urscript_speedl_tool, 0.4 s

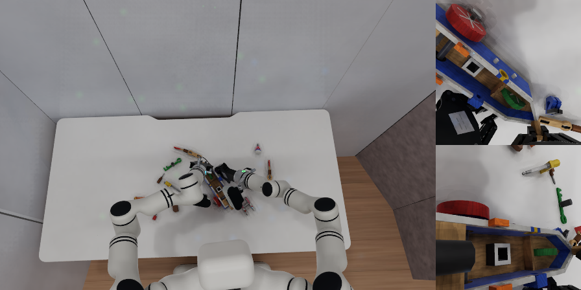R 2 1323 373, -57 70 42, -40 -69 61, 12. L -58 1283 389, 9 86 50, -98 -1 19, 12. Camera 1350, 0 94 34, 100 0 0

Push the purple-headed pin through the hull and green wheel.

speedl(in_tool([0.000, 0.001, 0.000, 0.00, -0.01, 0.00]), a=5) # right
rq_move(150) # right
speedl(in_tool([0.001, 0.000, 0.000, 0.00, -0.01, 0.00]), a=5) # left
rq_move(157) # left
